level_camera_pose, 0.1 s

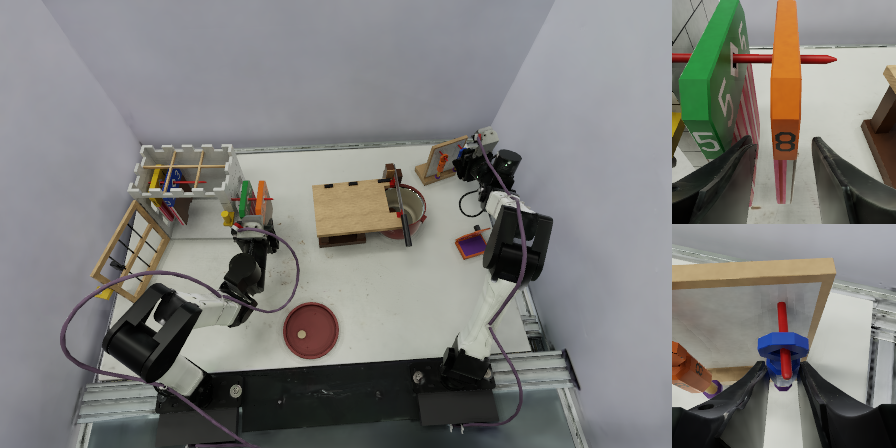R 372 884 716, -29 29 91, 95 0 31, 19. L -199 832 474, -2 -3 100, 100 -2 2, 40. Camera 995, -1 87 49, 100 1 0
R593721429471529591595500531019 L450708369498497600600498502040

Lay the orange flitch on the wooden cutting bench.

R593721429470529591595499531000 L451710368499500600600500501040
